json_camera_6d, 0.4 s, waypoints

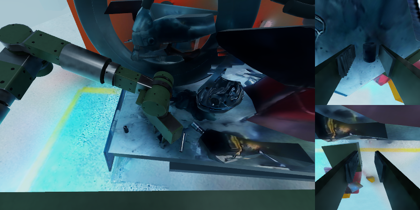R 406 107 340, -1 61 79, 100 8 -5, 31. L 12 117 587, 0 62 79, 61 62 -48, 45. Base. Head 0 52. Camera 555, 0 -61 -79
{"right": {"position": [0.406, 0.107, 0.340], "rotation": [0.093, -0.787, 0.609, 0.996, 0.077, -0.052], "gripper": 0.031}, "left": {"position": [0.012, 0.117, 0.587], "rotation": [0.790, -0.481, 0.379, 0.613, 0.625, -0.484], "gripper": 0.045}, "base": [0.000, 0.000, 0.000], "head": [0.000, 0.907]}

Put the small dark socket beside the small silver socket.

{"right": {"position": [0.406, 0.107, 0.340], "rotation": [0.093, -0.788, 0.609, 0.996, 0.077, -0.053], "gripper": 0.030}, "left": {"position": [0.013, 0.121, 0.586], "rotation": [0.794, -0.482, 0.372, 0.609, 0.625, -0.489], "gripper": 0.008}, "base": [0.000, 0.000, 0.000], "head": [0.000, 0.905]}
